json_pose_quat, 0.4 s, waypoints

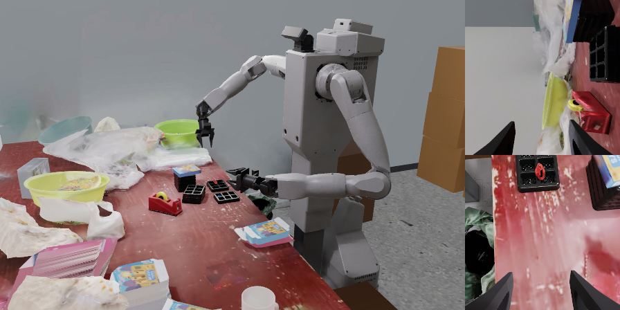R 422 -456 159, 5 57 -82, 100 -10 0, 49. L 462 32 173, 59 -81 -1, 0 1 -100, 47. Camera 1049 1700 920, -32 -88 -34, -94 34 0
{"right": {"position": [0.422, -0.456, 0.159], "rotation": [0.203, -0.707, -0.640, -0.222], "gripper": 0.049}, "left": {"position": [0.462, 0.032, 0.173], "rotation": [0.222, -0.220, 0.674, -0.669], "gripper": 0.047}}

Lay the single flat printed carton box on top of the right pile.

{"done": true}
